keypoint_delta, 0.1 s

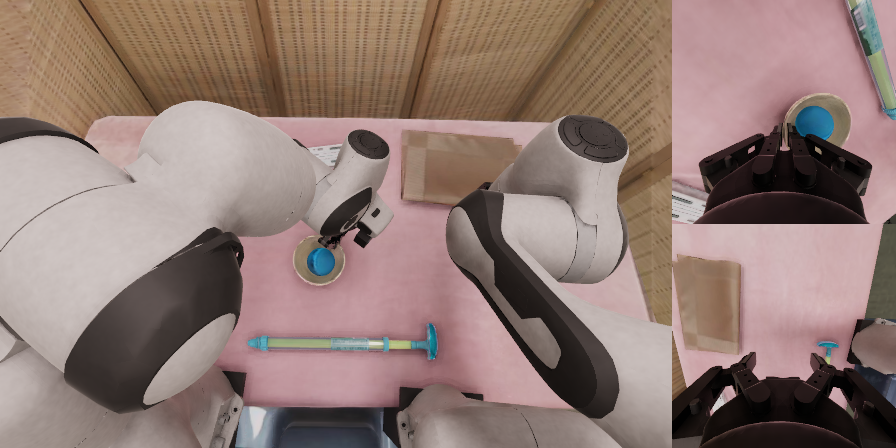R 270 654 224, 0 100 0, -1 0 -100, 85. L 12 824 276, -15 98 -16, -60 -22 -77, 7. Camera 878, 2 93 36, 100 -2 0

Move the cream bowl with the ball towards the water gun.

R500500500500500505500500496 L500502502493498485515505515
